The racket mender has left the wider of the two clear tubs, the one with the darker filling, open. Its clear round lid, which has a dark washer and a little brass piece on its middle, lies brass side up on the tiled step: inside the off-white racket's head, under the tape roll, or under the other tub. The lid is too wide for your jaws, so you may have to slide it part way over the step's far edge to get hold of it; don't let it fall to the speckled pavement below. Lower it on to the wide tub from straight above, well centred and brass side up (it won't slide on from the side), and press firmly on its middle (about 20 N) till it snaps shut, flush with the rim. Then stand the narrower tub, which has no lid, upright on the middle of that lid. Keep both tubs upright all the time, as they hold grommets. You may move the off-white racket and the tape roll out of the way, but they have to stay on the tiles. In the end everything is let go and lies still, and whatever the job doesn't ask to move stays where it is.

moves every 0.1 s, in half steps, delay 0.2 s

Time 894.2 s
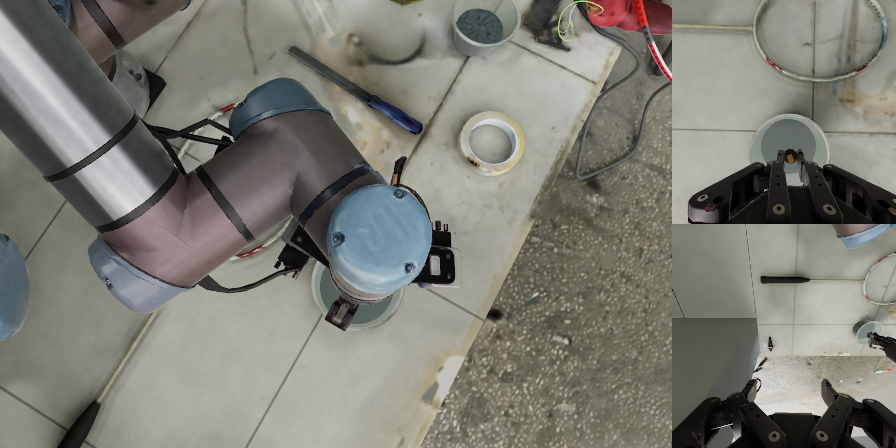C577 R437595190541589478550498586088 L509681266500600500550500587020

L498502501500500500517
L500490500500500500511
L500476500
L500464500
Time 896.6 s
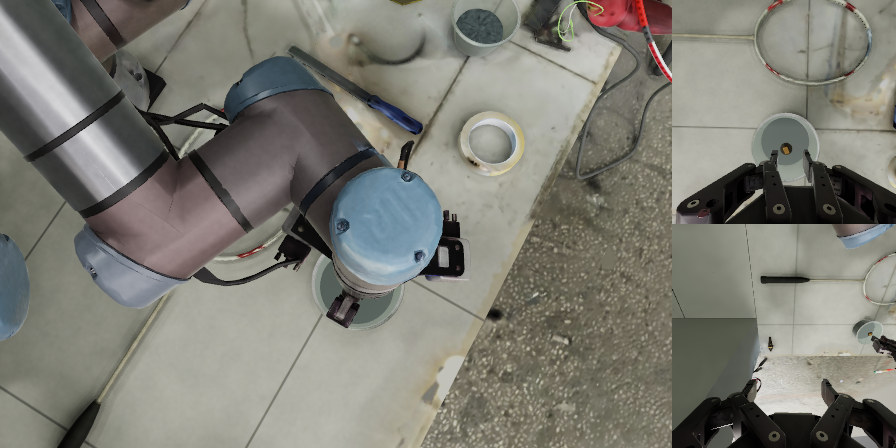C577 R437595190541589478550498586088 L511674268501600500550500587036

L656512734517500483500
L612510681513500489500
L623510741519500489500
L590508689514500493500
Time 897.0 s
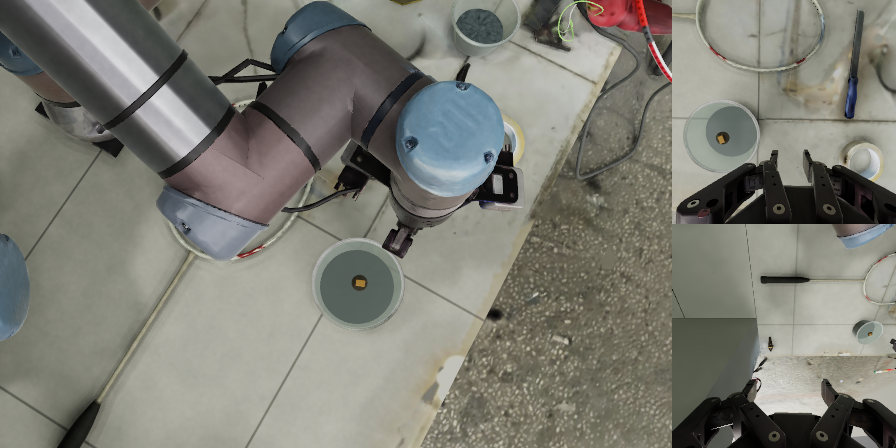C577 R437595190541589478550498586088 L529675290507600505550492586036

L592508745520498491500
L580508777523498494500
L561506729520498495500
L546506728520498497500
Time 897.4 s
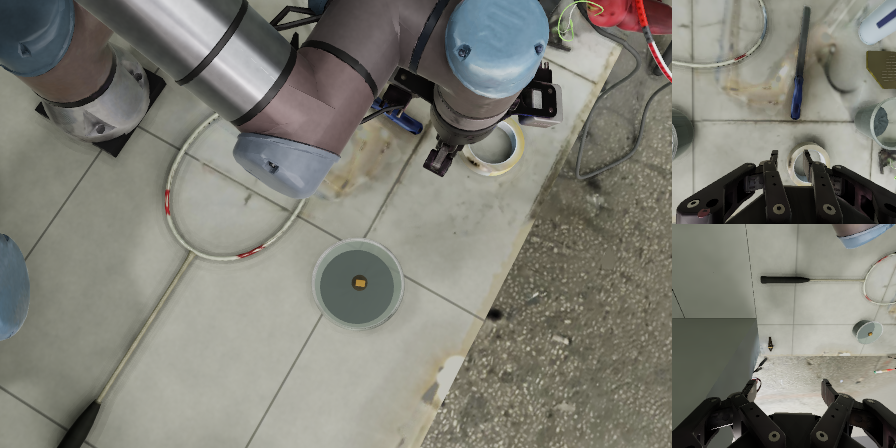C577 R437595190541589478550498586088 L541676316511599512549484586036

L527504681516498498500
L517502628513500500500
L509502581508500499500
L504502543
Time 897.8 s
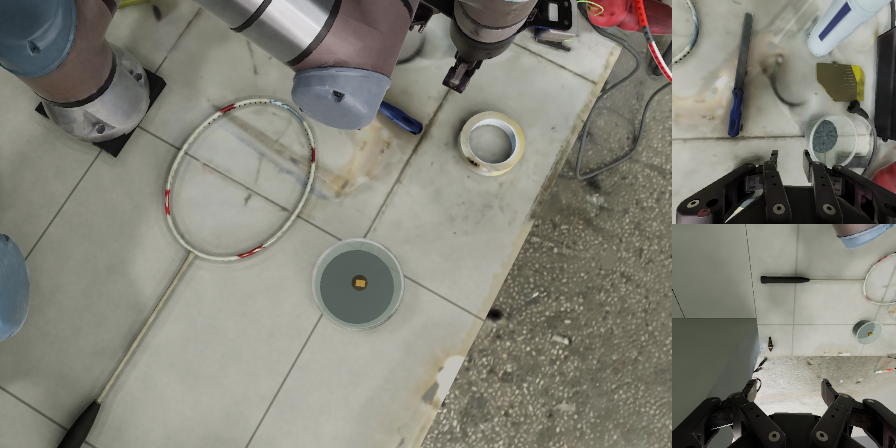C577 R437595190541589478550498586088 L548676346513597521548476584036

L503502520
L501502510
L499502504
hold
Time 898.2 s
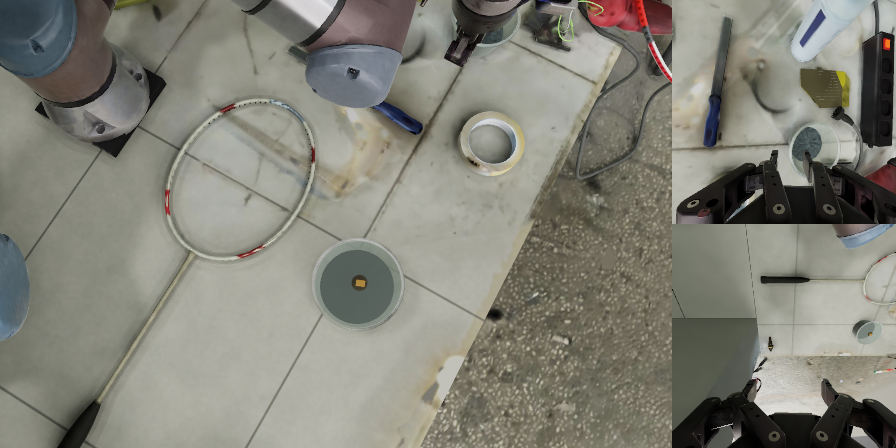C577 R437595190541589478550498586088 L549676351513597522548474584036

hold
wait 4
L503512501500500500490
L505524502500500500490
L506534506500500500490
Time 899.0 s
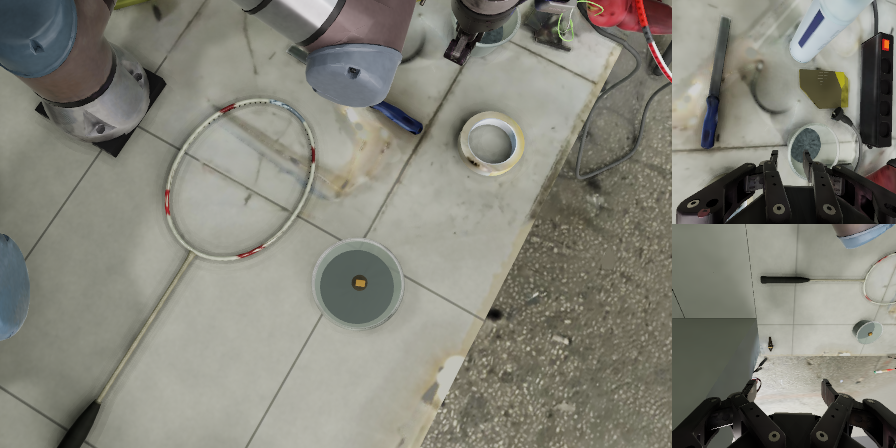C577 R437595190541589478550498586088 L548677352513596523548474584036

L507540508
L508544510
L508546512
L508546512
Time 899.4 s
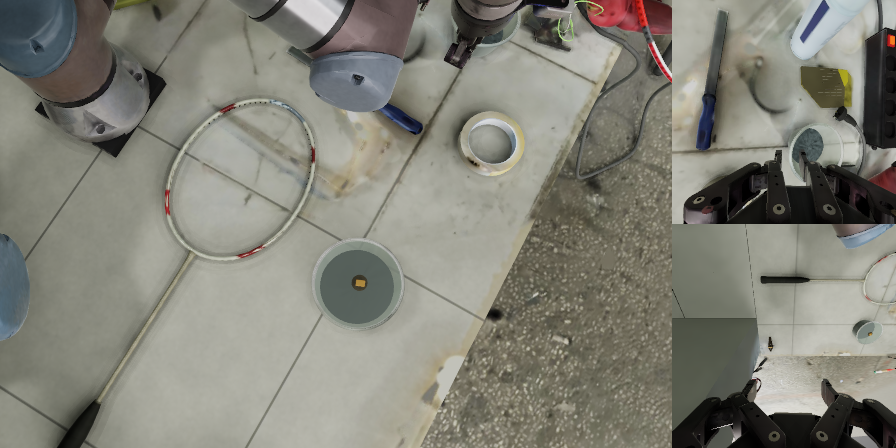C577 R437595190541589478550498586088 L549681352513596523548474584026

L506538511
L505530507
L502522506
L501516504
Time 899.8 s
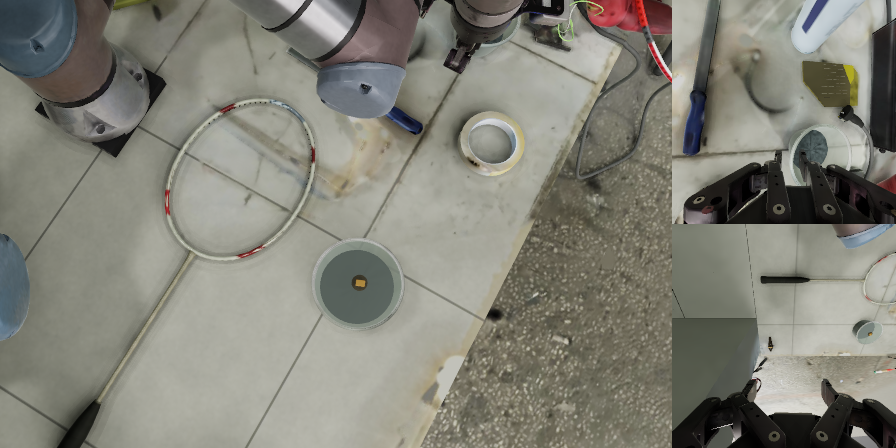C577 R437595190541589478550498586088 L550686353513596523548474584026

L501510504498500501474
L501506502498500501474
L501504502500500500474
hold
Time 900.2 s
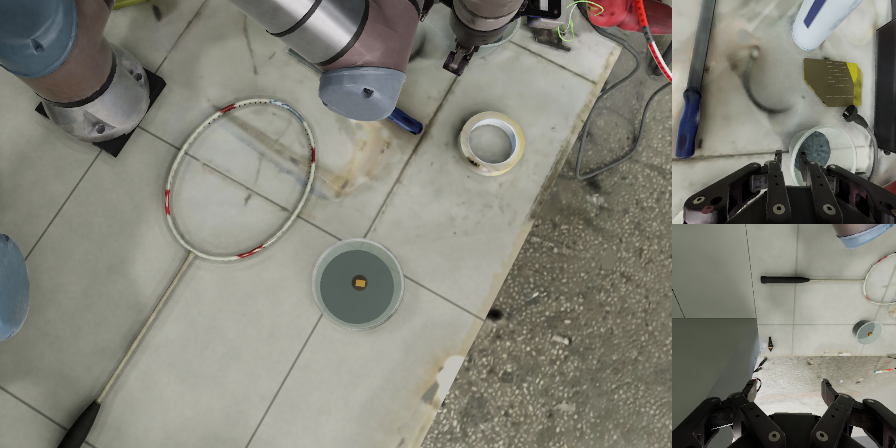C577 R437595190541589478550498586088 L550688354513597523548474584026

L503500501500500500488
hold
L500488500
L500476500
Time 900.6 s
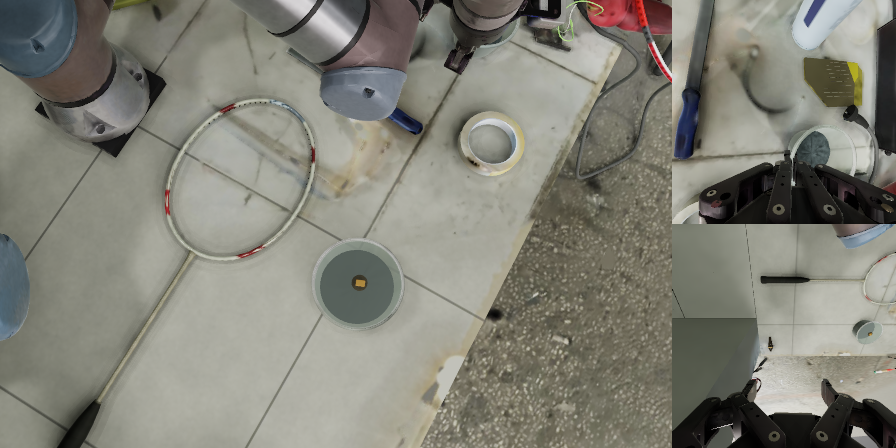C577 R437595190541589478550498586088 L550688354513597523548474584003

L500464500
L500452500
L502448499
L502446499
L502446499
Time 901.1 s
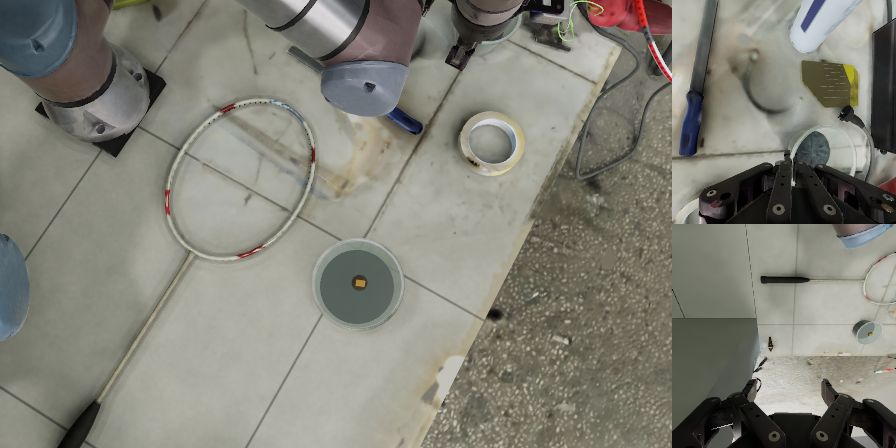C577 R437595190541589478550498586088 L550685354512597523548474584003

L502452499
L500464500
L500476500
L500484500
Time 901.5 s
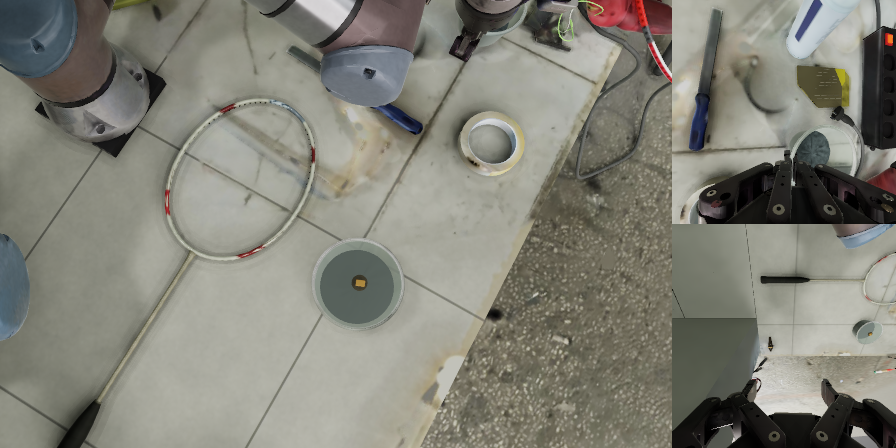C577 R437595190541589478550498586088 L550679354512597523548474584003

L500490500
L502492499
L502494499
hold
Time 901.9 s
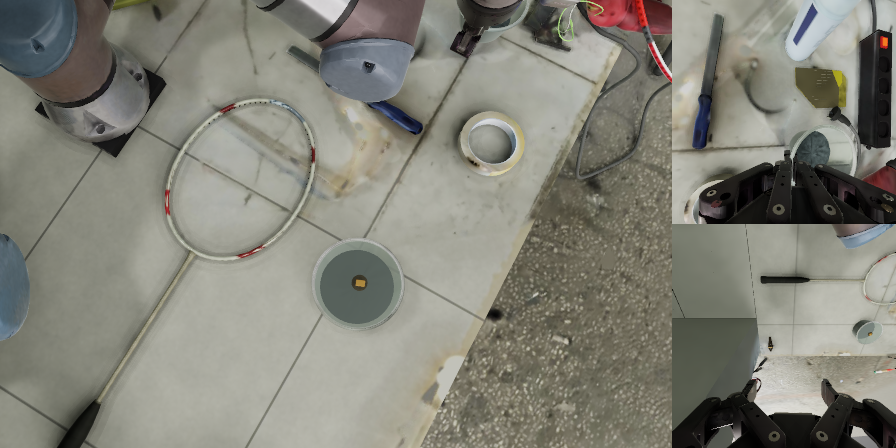C577 R437595190541589478550498586088 L550677354512597523548474584003

hold
hold
hold
hold
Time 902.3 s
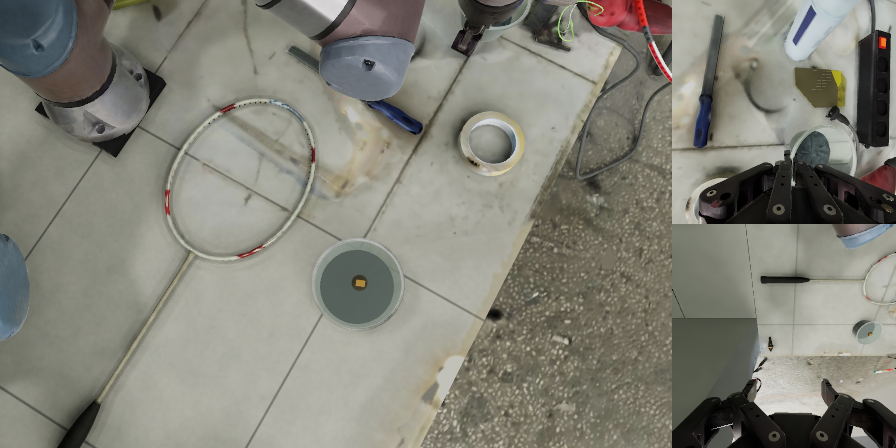C577 R437595190541589478550498586088 L550677354513597522548474584003

L498500488
L497498455
L493494401498500501498
L484488340
L468482282496500501498
L447474233
L451478282
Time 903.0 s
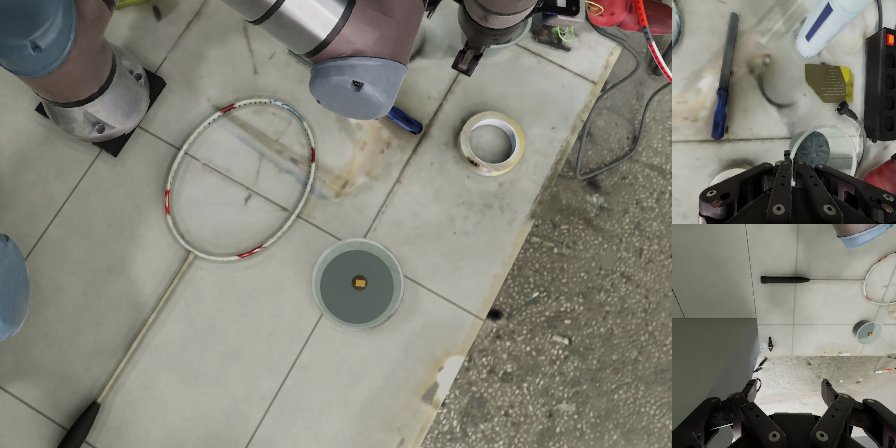C577 R437595190541589478550498586088 L550676344513597522548475584003

L427474261
L399472247
L412478298
L385474282
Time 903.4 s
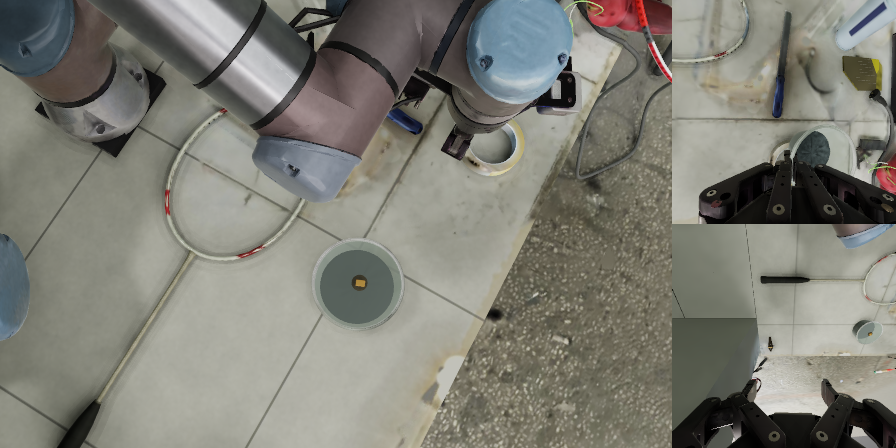C577 R437595190541589478550498586088 L544673315512597521548476584003

L363470279
L386476326
L366474324
L358474336502500499498
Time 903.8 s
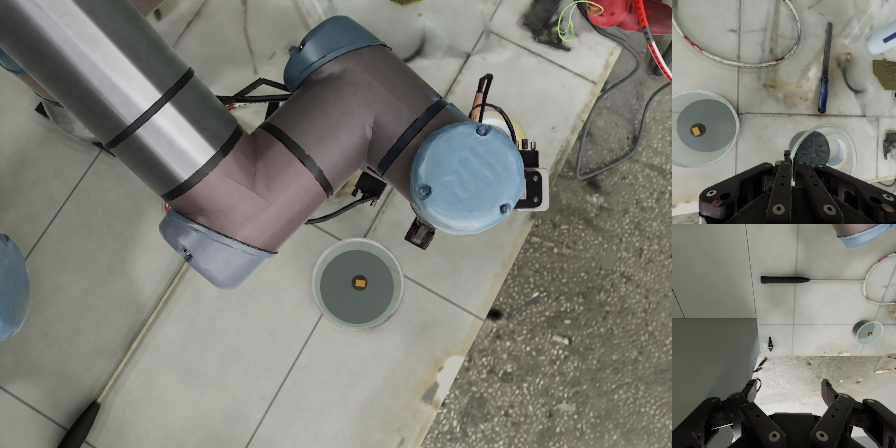C577 R437595190541589478550498586088 L529670285512597521548476584003

L350472345
L358474366504500499498
L386480398
L422486434
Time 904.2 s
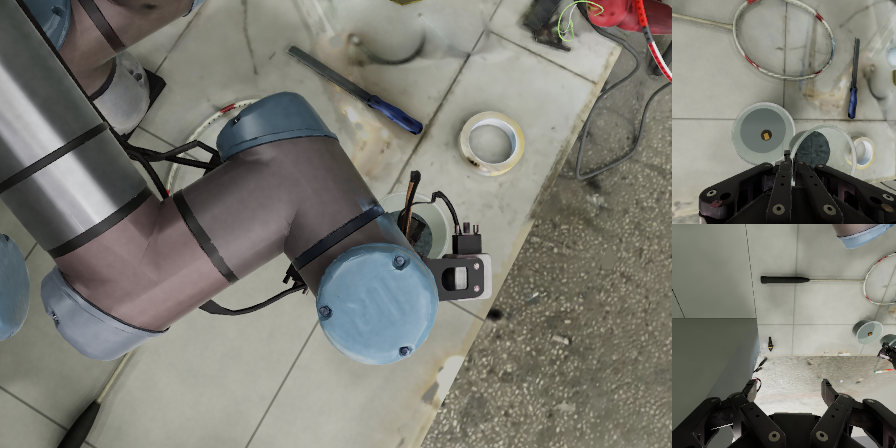C577 R437595190541589478550498586088 L512666266512597521548475584003

L453492463
L476496481
L488498491
L494500496
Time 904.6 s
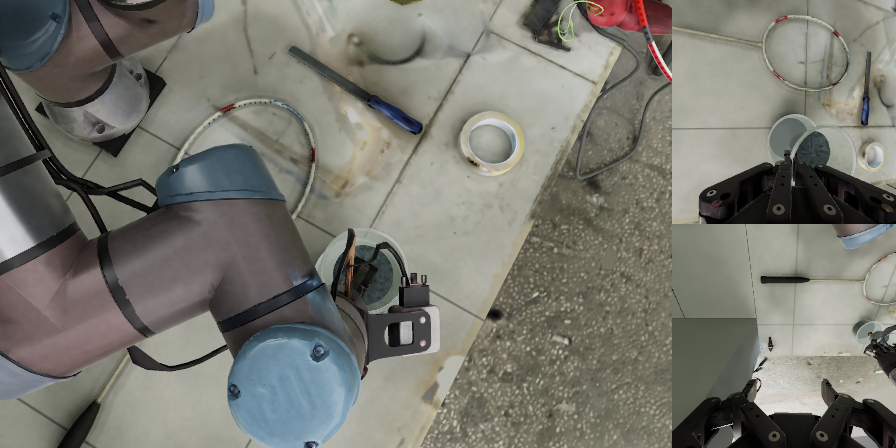C577 R437595190541589478550498586088 L504665258513597522548474584003

L497500497
hold
hold
hold
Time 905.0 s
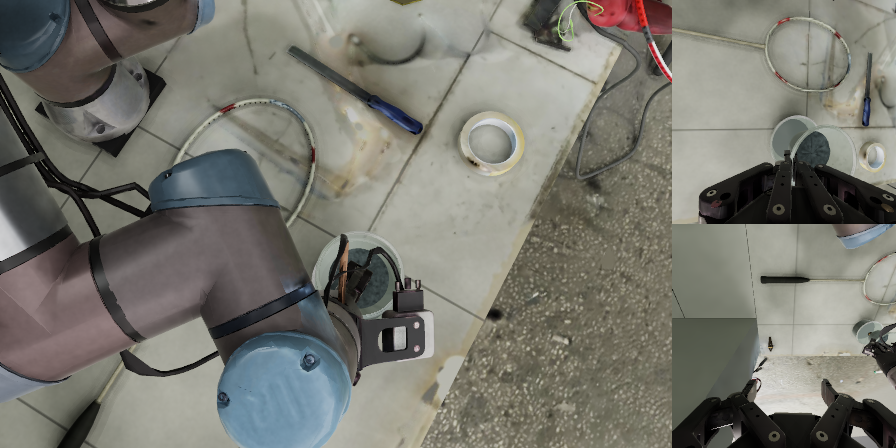C577 R437595190541589478550498586088 L502665257513597522548474584003

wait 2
L501512502
L501524502
L503536501
L501538502
L501534502
L501528502
L501524502
